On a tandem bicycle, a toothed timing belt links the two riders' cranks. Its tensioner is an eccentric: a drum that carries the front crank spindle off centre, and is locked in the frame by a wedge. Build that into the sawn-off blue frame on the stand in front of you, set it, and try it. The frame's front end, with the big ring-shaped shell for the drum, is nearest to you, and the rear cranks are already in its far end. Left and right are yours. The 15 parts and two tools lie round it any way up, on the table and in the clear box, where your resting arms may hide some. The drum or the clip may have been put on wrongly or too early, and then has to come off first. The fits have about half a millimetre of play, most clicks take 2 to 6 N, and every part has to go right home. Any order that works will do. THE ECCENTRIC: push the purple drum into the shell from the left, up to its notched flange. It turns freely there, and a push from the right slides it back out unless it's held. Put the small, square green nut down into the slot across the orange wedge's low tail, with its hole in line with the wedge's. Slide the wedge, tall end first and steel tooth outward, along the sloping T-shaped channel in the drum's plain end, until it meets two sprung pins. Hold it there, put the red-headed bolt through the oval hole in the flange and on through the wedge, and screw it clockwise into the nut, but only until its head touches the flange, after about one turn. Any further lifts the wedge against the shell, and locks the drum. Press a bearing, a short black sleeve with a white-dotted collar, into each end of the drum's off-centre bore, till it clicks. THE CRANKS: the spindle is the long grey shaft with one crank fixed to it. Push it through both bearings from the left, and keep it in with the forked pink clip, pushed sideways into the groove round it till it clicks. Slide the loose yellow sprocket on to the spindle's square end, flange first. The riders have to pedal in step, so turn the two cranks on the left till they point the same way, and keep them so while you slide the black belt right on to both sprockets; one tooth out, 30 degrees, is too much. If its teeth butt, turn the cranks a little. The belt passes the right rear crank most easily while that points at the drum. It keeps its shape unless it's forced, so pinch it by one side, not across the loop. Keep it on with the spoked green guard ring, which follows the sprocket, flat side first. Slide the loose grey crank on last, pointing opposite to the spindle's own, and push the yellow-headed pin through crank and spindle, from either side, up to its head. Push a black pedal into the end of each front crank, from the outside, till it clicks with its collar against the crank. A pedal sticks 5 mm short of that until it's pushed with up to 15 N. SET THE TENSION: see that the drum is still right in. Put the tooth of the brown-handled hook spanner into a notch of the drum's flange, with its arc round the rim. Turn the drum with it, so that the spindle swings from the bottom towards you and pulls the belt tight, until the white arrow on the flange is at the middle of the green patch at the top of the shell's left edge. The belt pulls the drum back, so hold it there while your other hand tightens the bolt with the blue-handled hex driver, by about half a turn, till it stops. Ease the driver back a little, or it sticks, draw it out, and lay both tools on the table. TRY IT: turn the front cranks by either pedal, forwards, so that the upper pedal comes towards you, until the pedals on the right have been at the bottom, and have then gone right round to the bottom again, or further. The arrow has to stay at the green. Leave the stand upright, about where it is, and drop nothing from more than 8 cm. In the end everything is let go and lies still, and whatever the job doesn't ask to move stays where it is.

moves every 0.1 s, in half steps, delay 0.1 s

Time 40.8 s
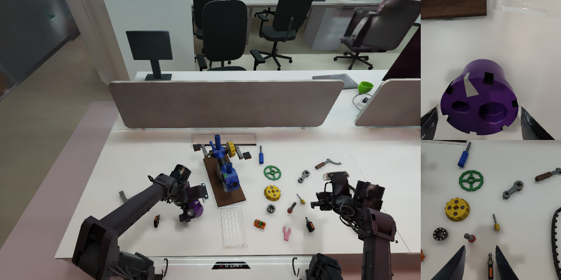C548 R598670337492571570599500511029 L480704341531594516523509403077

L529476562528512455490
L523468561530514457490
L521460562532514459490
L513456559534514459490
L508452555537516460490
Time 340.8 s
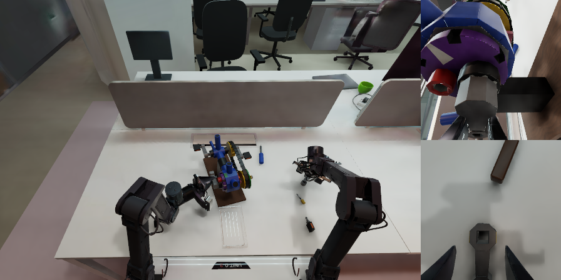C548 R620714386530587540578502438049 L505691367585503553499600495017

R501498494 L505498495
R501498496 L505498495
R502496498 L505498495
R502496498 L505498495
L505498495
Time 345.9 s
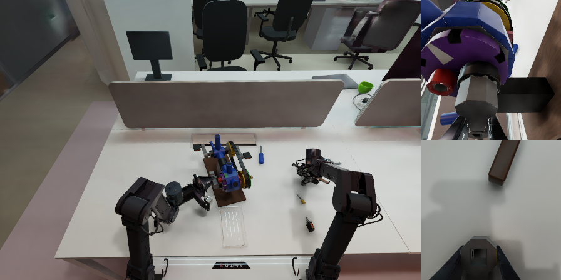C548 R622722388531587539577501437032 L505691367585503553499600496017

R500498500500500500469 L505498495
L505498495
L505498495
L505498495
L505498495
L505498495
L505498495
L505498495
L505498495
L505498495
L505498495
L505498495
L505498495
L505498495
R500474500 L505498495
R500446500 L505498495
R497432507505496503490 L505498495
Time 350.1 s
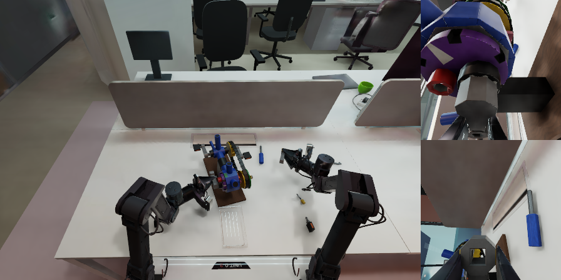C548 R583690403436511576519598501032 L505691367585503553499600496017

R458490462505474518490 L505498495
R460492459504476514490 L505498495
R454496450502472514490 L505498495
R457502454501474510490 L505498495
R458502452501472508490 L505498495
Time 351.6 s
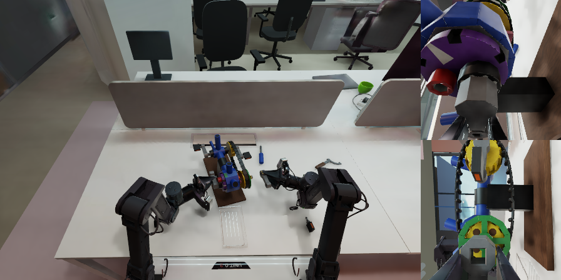C548 R554692372404495528496600503032 L505691367585503553499600496017

R476500491 L505498495
R479502493 L505498495
R483500496 L505498495
R484498498 L505498495
R484498498 L505498495
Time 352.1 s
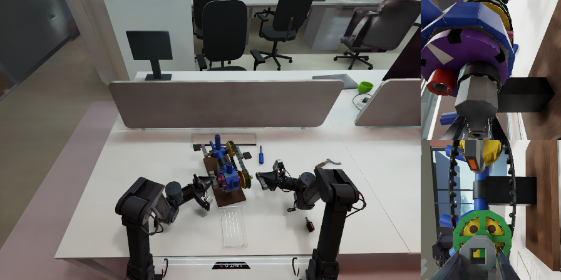C548 R549693370403495525496600502032 L505691367585503553499600496017

R484498498 L505498495
R490500499 L505498495
R494500501 L505498495
L505498495
L505498495
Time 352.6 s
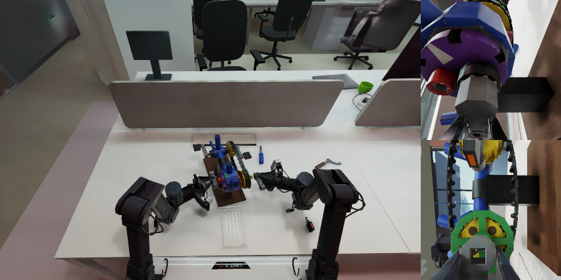C548 R547692370403495525496600502032 L505691367585503553499600496017

L505498495
L505498495
L505498495
L505498495
L505498495
L505498495
L505498495
L505498495
L505498495
L505498495
R498500498 L505498495
R494500499 L505498495
R492500499502500500490 L505498495
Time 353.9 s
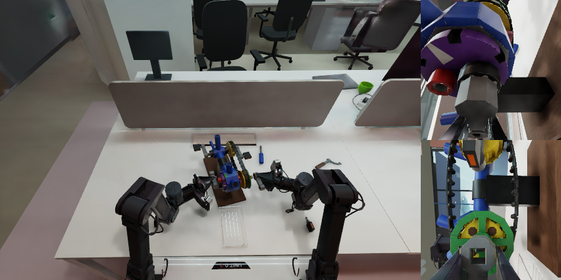C548 R547692370403495526496600503032 L505691367585503553499600496017

R492500499 L505498495
R492500499 L505498495
R494500499 L505498495
R494502499 L505498495
R496502499 L505498495
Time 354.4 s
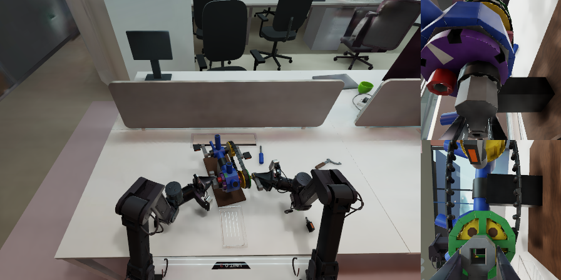C548 R545692369403495525496600505032 L505691367585503553499600496017

R492502499 L505498495
R490500499 L505498495
R490502497 L505498495
R490502497 L505498495
R494502499 L505498495
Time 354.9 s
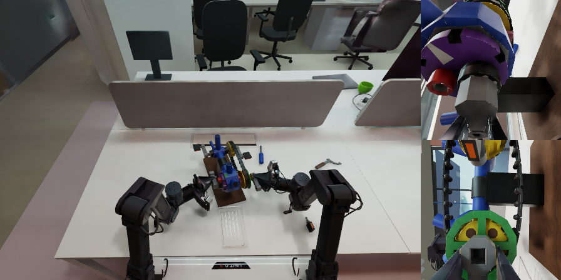C548 R543692369403495526496600505032 L505691367585503553499600496017

L505498495
L505498495
L505498495
L505498495
L505498495
L505498495
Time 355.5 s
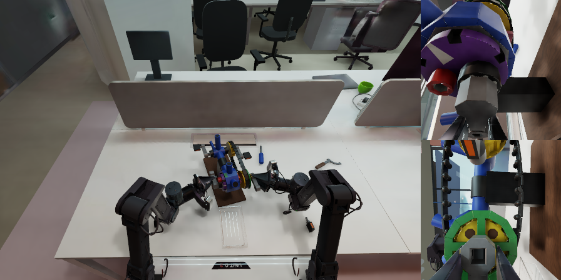C548 R542692369403495526496600504032 L505691367585503553499600496017

L505498495
L505498495
L505498495
L505498495
L505498495
L505498495
R493500497 L505498495
R489500494500498500490 L505498495
R485500492 L505498495
R487500492 L505498495
R486500490500496500490 L505498495
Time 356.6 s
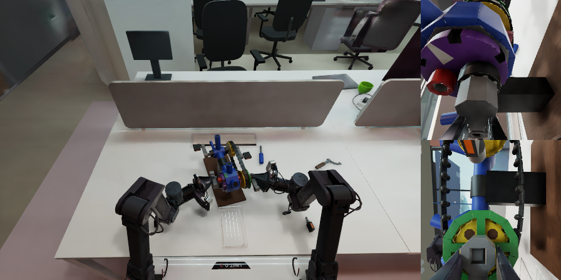C548 R541692368404495526496600504032 L505691367585503553499600496017

R484500490 L505498495
R486500490 L505498495
R491500493 L505498495
R495500495 L505498495
R495500495 L505498495
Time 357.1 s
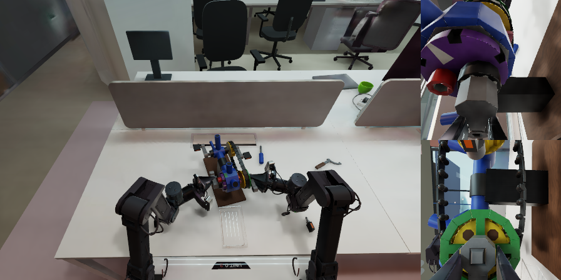C548 R539692368404495526496600504032 L505691367585503553499600496017

R495500495 L505498495
R495500495 L505498495
R495500495 L505498495
R495500495 L505498495
R495500497 L505498495
R495500497 L505498495
R497500496 L505498495
R497500496 L505498495
R497500496 L505498495
R497500496 L505498495
R498500498 L505498495
R500500500500500500490 L505498495
R500500500500500500514 L505498495
R500500500500500500511 L505498495
R500500500500500500509 L505498495
R509498509500506500500 L505498495
R509498509502506500500 L505498495
R509498509502506500500 L505498495
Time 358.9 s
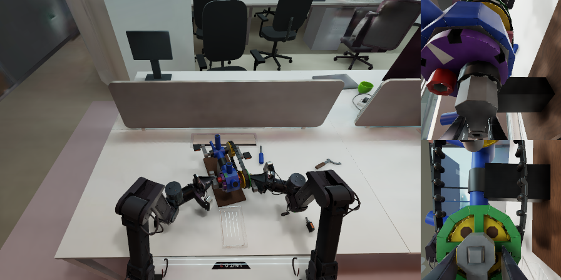C548 R538692367403495524496600503041 L505691367585503553499600496017

R521500505 L505498495
R531500502 L505498495
R526498498 L505498495
R520498497 L505498495
R518498495 L505498495
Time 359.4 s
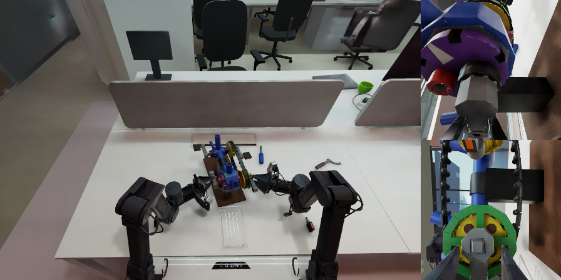C548 R542693367404495526496600504041 L505691367585503553499600496017

R518500495 L505498495
R518500495 L505498495
R518500497 L505498495
R518502497 L505498495
R510502499 L505498495
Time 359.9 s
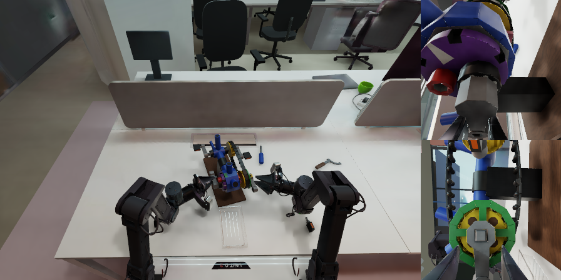C548 R546692366403495526496600505041 L505691367585503553499600496017

R504502499 L505498495
L505498495
L505498495
L505498495
L505498495
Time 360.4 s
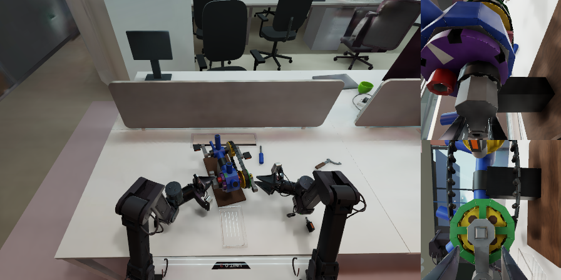C548 R547692365403495526496600505041 L505691367585503553499600496017

L505498495
L505498495
L505498495
L505498495
L505498495
L505498495
L505498495
R511492490500500500491 L505498495
R521484481502502500491 L505498495
R522468483516508496494 L505498495
R519458491525512494500 L505498495
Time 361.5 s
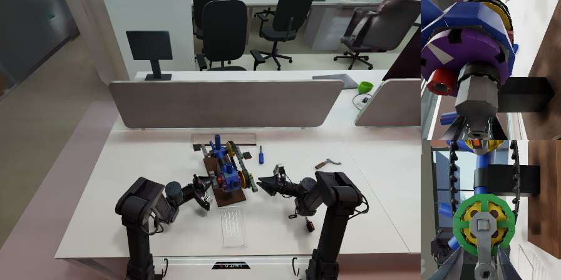C548 R549691363404495527496600505034 L505691367585503553499600496017

R525460504529518490500 L505498495
R535466517528524486500 L505498495
R546476524526530482500 L505498495
R550486525523532480500 L505498495
R556496522519530477500 L505498495
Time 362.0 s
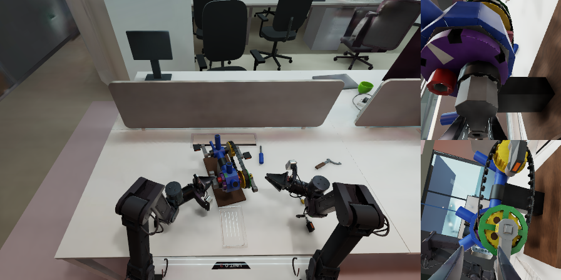C548 R557682364409497541508596526033 L505691367585503553499600496017

R559498518517530475500 L505498495
R564504511514530472500 L505498495
R566508507512528470500 L505498495
R564514497507526467500 L505498495
R563516491505526467500 L505498495
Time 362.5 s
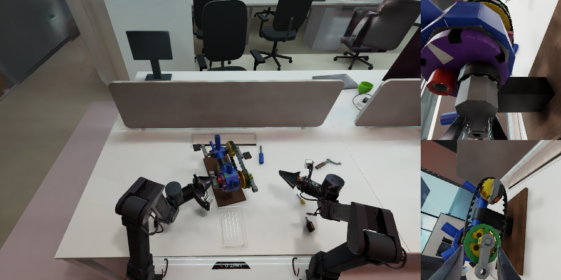C548 R572681367422508562534589532033 L505691367585503553499600496017

R560518481505522463500 L505498495
R557522475502520461500 L505498495
R552526466498518462500 L505498495
R549528460498516460500 L505498495
R542530453496510458500 L505498495
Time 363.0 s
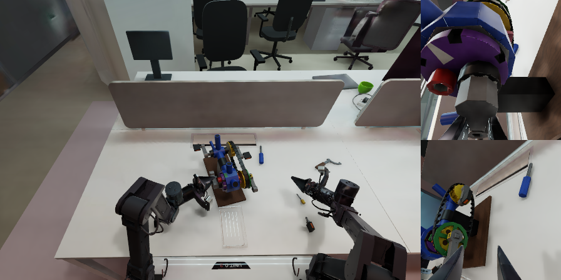C548 R586685362439526575562574525033 L505691367585503553499600496017

R535532450494506458500 L505498495
R529534449492502457500 L505498495
R527532450492500457500 L505498495
R523532452492496457500 L505498495
R522532454490492459500 L505498495
